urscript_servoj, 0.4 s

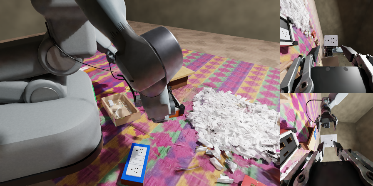R joints -32 41 -64 82 -64 4 55, 329 -4 269, 29 95 6, -17 0 98, 31. L joints 66 -42 13 -80 -90 24 57, 314 64 261, 30 -95 4, -17 -1 99, 70. Camera -5 -793 663, 28 81 -51, 95 -32 0
servoj([-0.5547, 0.7112, -1.1161, 1.4318, -1.1203, 0.0625, 0.9524]) # right
rq_move(178) # right
servoj([1.1481, -0.7334, 0.2347, -1.4020, -1.5704, 0.4244, 0.9960]) # left
rq_move(79) # left

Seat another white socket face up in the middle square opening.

rq_move(255) # right
servoj([1.1414, -0.7443, 0.2335, -1.4079, -1.5748, 0.4194, 0.9859]) # left
